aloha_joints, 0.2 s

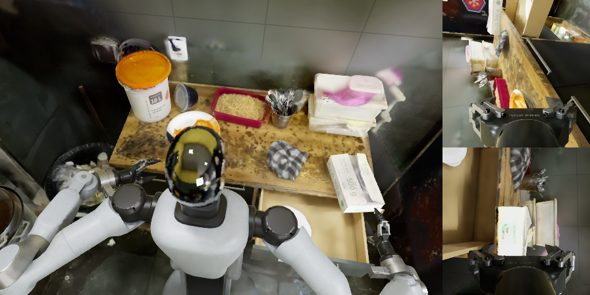R joints -154 40 77 85 -47 40 52, 232 -615 63, 97 22 -13, 13 3 99, 101. L joints 159 -49 -96 -134 37 -46 -4, 270 252 130, 59 -71 -38, -24 29 -93, 99. Camera -360 -113 1205, 58 10 -81, 16 -99 0
[2.776, -0.857, -1.679, -2.334, 0.654, -0.805, -0.073, 0.97, -2.682, 0.707, 1.351, 1.481, -0.815, 0.703, 0.912, 0.99]

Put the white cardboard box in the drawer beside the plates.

[2.776, -0.857, -1.679, -2.334, 0.654, -0.805, -0.073, 0.98, -2.676, 0.683, 1.309, 1.459, -0.819, 0.676, 0.966, 1.00]
